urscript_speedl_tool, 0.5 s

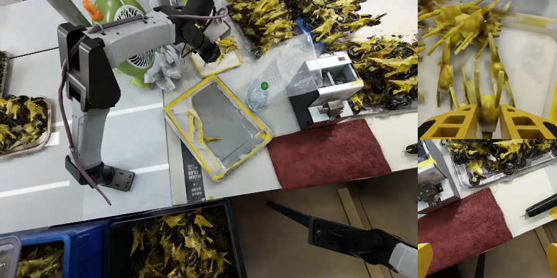R 479 237 93, 12 88 45, 97 -1 -23, 94. L -15 492 487, 39 83 40, 59 10 -80, 16. Camera 540, -7 96 26, 100 7 0

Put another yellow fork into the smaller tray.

speedl(in_tool([0.000, 0.000, 0.000, 0.00, 0.00, 0.00]), a=5) # right
rq_move(0) # right
speedl(in_tool([-0.003, -0.005, 0.011, 0.00, 0.00, 0.00]), a=5) # left
rq_move(255) # left
